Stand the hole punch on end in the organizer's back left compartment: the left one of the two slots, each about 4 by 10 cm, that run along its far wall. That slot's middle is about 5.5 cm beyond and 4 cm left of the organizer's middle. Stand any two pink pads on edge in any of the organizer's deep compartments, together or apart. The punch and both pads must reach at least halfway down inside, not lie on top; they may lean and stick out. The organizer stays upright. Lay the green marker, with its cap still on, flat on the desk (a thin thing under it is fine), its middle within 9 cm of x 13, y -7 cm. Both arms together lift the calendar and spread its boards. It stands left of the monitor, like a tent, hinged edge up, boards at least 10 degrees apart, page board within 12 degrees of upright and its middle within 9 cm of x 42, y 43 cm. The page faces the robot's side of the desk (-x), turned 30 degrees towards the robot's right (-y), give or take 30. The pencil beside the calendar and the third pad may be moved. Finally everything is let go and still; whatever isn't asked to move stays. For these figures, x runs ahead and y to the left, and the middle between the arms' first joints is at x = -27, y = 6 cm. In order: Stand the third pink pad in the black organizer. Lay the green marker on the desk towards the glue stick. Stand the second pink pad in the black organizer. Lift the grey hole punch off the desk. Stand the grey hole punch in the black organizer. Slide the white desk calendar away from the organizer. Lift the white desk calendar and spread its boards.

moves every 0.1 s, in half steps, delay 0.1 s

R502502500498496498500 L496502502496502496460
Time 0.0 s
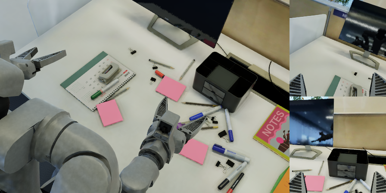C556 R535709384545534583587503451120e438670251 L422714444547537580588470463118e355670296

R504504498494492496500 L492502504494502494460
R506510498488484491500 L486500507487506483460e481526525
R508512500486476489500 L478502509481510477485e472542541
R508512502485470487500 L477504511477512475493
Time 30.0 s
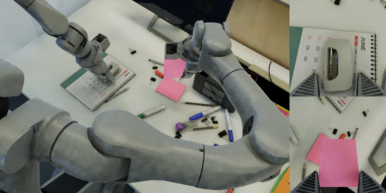C556 R541726438495590544498456590072e558652315 L464766455521594529582500443070e400614439

R547482518501482484490
R559484519499478476490
R545484516501484482490
R543486514501484482490
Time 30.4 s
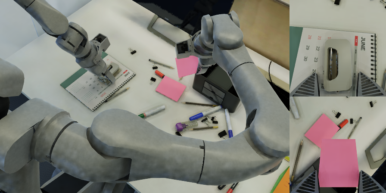C556 R551723441502590544481457588072e558650318 L464766455521594529582500443070e400614439

R561488515499480476490
R544490510499486482490
R544490510501486480490
R562492511499482472490
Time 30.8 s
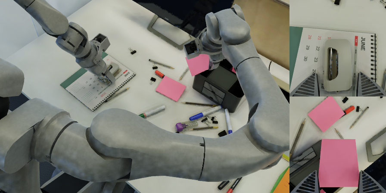C556 R561721443510589544465462586072e558649320 L464766455521594529582500443070e400614439

R542492510499488482490
R540494510501488482490
R560496509501484472490
R572496507500482466490
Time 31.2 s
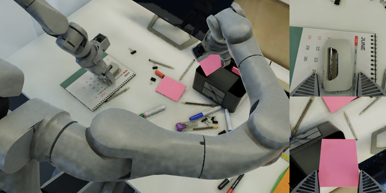C556 R572720445521586546450470581072e558649321 L464766455521594529582500443070e400614439

R572496507500482466490
R570498507500482466490
R564498505499484470490
R540500504501490480490
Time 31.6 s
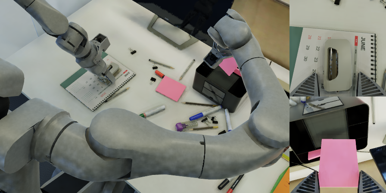C556 R587720447536579549435484574072e558649320 L464766455521594529582500443070e400614439

R534500502501490484490
R532502501501490484490
R532504499499492486490
R526506499499494488490
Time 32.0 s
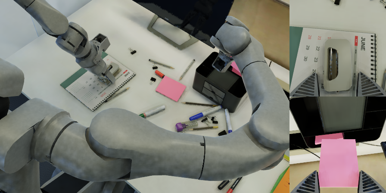C556 R594719448542574552429492570072e558649319 L464766455521594529582500443070e400614439

R520506499498496490490
R514506499498496494490
R510506498500496494490
R510504498500496494490
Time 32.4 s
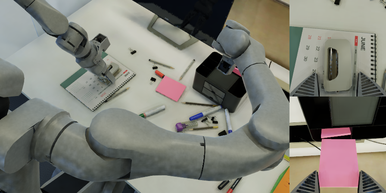C556 R598719448545572553426497567072e558649319 L464766455521594529582500443070e400614439

R508506498
R508506500500498496490
R512506499498498494490
R506506498
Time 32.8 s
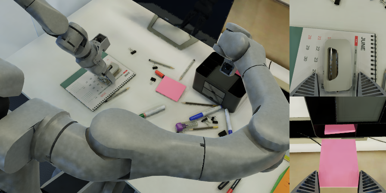C556 R600719448547570554425500566072e558650318 L464766455521594529582500443070e400614439

R500504500
hold
hold
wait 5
R506512506 L500500500500498500461
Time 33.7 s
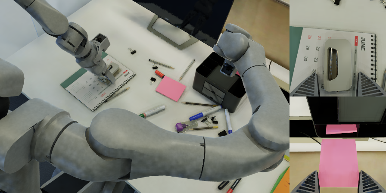C556 R600720448547570554425500566072e558650319 L464766455521594529582500443070e400614439

R513522513500498500490 L500500500500498500461
R508536508 L498500500500500502478
R502542502 L498500500500500502482
R496548498 L498502498500500500482
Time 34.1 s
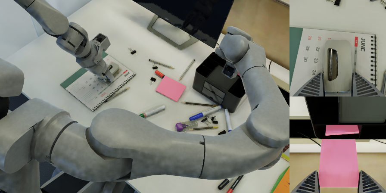C556 R602725449547570554424500565072e558652320 L464766455520594529582500443051e400614439

R496546498 L498502498500500500482
R494550496
R496548494
R496534496
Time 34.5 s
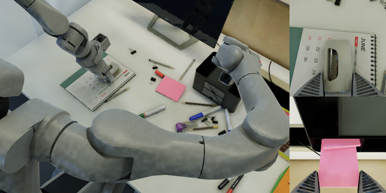C556 R601735449547570554424500565072e557655320 L464766455520594529582500443051e401614439

R496526496
R498524498
R498526496
R498520498
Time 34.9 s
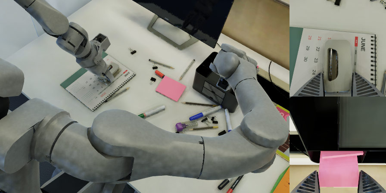C556 R600739448547570554424500565072e556657320 L464766455520594529582500443051e401614439

R498516498
R498510500
R500508500
R500510500
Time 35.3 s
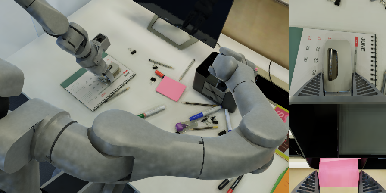C556 R600742448546570554424500565072e556658320 L464766455520594529582500443051e401614439

R500512498
R498512498
R498510498
R500506500
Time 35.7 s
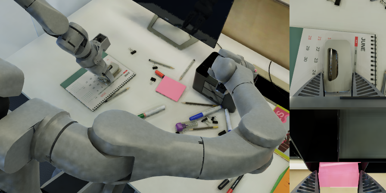C556 R600744448547570554424500565072e556659320 L464766455520594529582500443051e401614439

hold
Re496510496
Re498510496
R500502496
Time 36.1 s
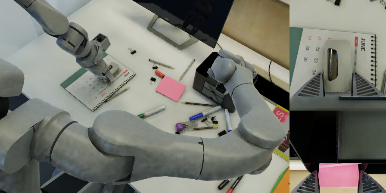C556 R599744448546570554424500565072e555659320 L464766455520594529582500443051e401614439

hold
R502496500
R500496502
R500496502
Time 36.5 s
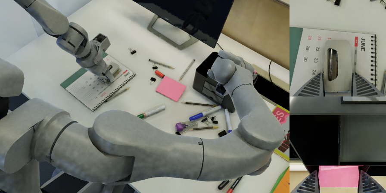C556 R600744447547570554424500565072e555660319 L464766455520594529582500443051e401614439

hold
hold
hold
R500500500500500500514 L500484500
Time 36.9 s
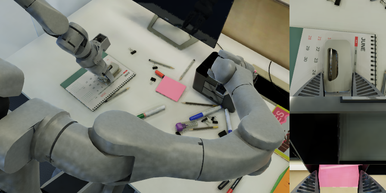C556 R600744447547570554424500565072e555660319 L464766455520594529582500443051e400613438

R500500500500500500511 L500468500
R500500500500500500508 L502442504500502498490
L506424506502504498490
L506442506
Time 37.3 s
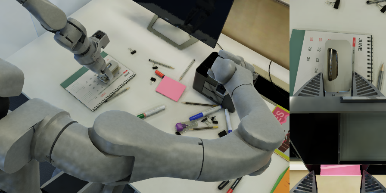C556 R600744447547570554424500565081e555659319 L464757454521594528581500441051e397608438

R492472494 L508456506508514494490e468474495
R487446487 L508460502512526491490
R480428489502500504500 L508462500515530489490
R476426489500502506500 L512464503515528487490
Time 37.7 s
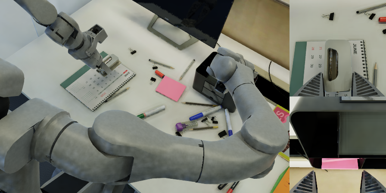C556 R597737445546571554424500565081e556657317 L464751455529590532571502429051e391603436

R482444493 L512472503510520490490
R466456504499502514500 L512470503510520490490
R444464507497504524500 L512468503513528489490e450496496
R455466512497502518500 L510472502510520490490e450502498
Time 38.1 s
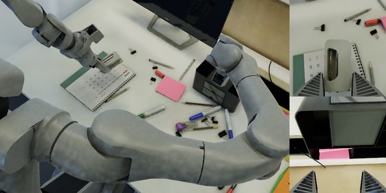C556 R590728444540576551426494567081e557653317 L465746454541585533557505418051e385601436

R451476516497502520500 L506476504508518492490
R439480517497506526500e496500534 L508474502510522490490
R443478519497506524500e496502534 L508474502510520490490
R437496513493504526500 L514472503512520493490e446514496
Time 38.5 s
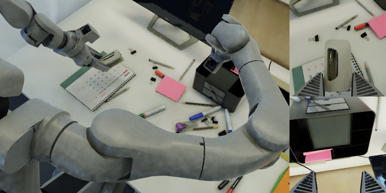C556 R579723447530582549430484569081e558651322 L465743454549581532545508411051e377602435

R431494515493504530500 L518470501514524493490e440520493
R441480521497504524500 L508480498512518493490
R441480519497504524500 L510482496512516495490
R433480519495506528500 L518474497516520495490
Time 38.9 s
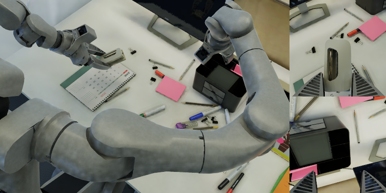C556 R566722449515589544435475572081e557650329 L467739454556576532532515407051e369604434

R443480519497504524500 L520476499516518495490e464518494
R441478521497504524500 L522478497516516497490e464526496
R433478519495506528500 L518484493518516499490
R441478519497504526500 L518486493518516499490
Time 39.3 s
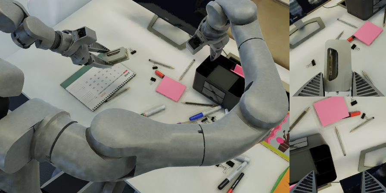C556 R554719452500592540444467576081e555649335 L471735453562571533520527406051e366606434

R439482515499506526500 L524484491520516501490
R432482509499508528500 L529482489524516503490e512516509
R444486505499508522500e502486502 L529484489520514501490e504520508
R444492493501508522500e509488482 L523494487520512503490
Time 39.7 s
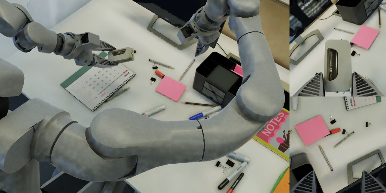C556 R541716454486591539453459578081e555649337 L476732451565566537510541409051e370608435

R436482491503512526500 L533488487528512503490
R450488490503510522500 L531488485524512503490
R451496480505512520500 L529492481522514503490e535516512
R441494469507514524500 L535484486526514503490e537520512
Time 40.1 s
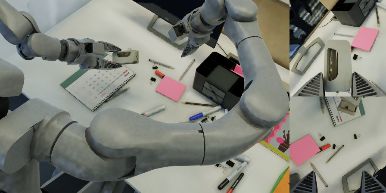C556 R530713452475586543465450579081e556649330 L482729450567561542502556417051e377610438

R449496470505512520500 L527492485522512503490
R456500464507514518500 L521496485516510503490
R448498458511518521500 L520492491514508501490
R452502452509518520500 L520490493512506501490e508518504
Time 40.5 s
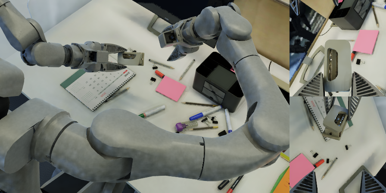C556 R519712445467579552480441578081e558650317 L486728448569556546496566425051e382613439

R458502454507516518500 L512494497506504500490e492520504
R464500460507514516500
R468502464505512514500
R475502471503512512500 L504496502
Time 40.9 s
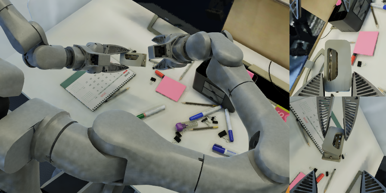C556 R511711438464572559494435576081e558650303 L487728447569556546494568427051e382616440

R479504475504510510500 L504494500e480516501
R483506479502508508500 L502496500e476520501
R485508481502506506500 L494504502
R487506485502504506500
